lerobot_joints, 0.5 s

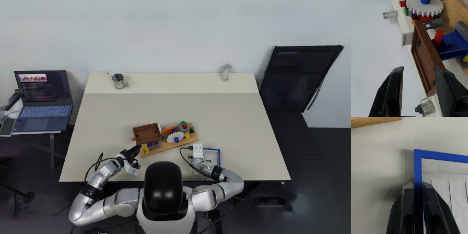R joints -39 -58 61 -18 92 16 -70, 298 -187 19, 68 -25 -69, -10 -96 26, 7. L joints 18 70 21 -38 24 -19 -24, 252 130 184, 72 -60 -36, -17 34 -92, 30. Camera -180 -18 1068, 57 -2 -82, 0 -100 2
{"right_j1.pos": -38.8, "right_j2.pos": -57.6, "right_j3.pos": 60.5, "right_j4.pos": -17.7, "right_j5.pos": 92.0, "right_j6.pos": 15.6, "right_j7.pos": -70.3, "right_grip.pos": 9, "left_j1.pos": 18.1, "left_j2.pos": 69.7, "left_j3.pos": 21.1, "left_j4.pos": -38.4, "left_j5.pos": 24.0, "left_j6.pos": -19.4, "left_j7.pos": -23.7, "left_grip.pos": 38}

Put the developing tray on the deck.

{"right_j1.pos": -39.4, "right_j2.pos": -57.5, "right_j3.pos": 60.4, "right_j4.pos": -17.4, "right_j5.pos": 92.4, "right_j6.pos": 15.9, "right_j7.pos": -70.3, "right_grip.pos": 0, "left_j1.pos": 18.1, "left_j2.pos": 69.7, "left_j3.pos": 21.1, "left_j4.pos": -38.4, "left_j5.pos": 24.0, "left_j6.pos": -19.4, "left_j7.pos": -23.7, "left_grip.pos": 38}
